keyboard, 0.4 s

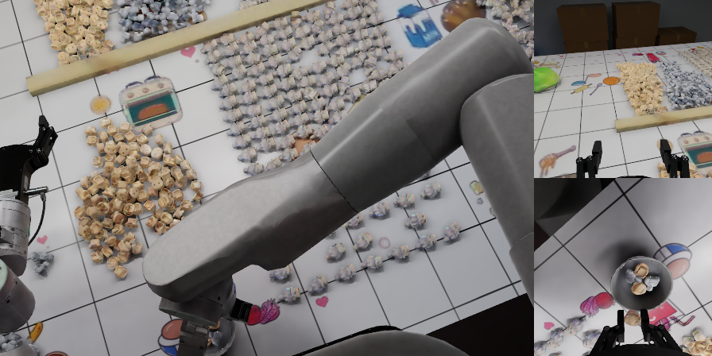R -65 814 114, 0 100 1, -96 0 26, 19. L -353 721 349, -18 27 95, 98 -1 19, 70. Camera 877, 0 93 36, 100 0 0

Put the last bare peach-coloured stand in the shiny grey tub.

R> a9 f9 s6 e2 x19
